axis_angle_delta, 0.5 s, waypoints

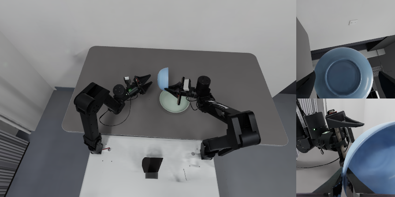R 290 -67 217, 19 97 -12, 98 -20 -1, 4. L 349 27 211, 57 -79 21, -23 10 97, 84. Camera -197 12 911, 52 2 -86, 6 -100 1

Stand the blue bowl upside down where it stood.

right position: -0.1 0.0 0.3; rotation: 0.40 -0.89 0.22 1.0; gripper: 0.0
left position: -0.1 -0.1 -0.2; rotation: 0.63 0.12 -0.77 0.4; gripper: 8.3
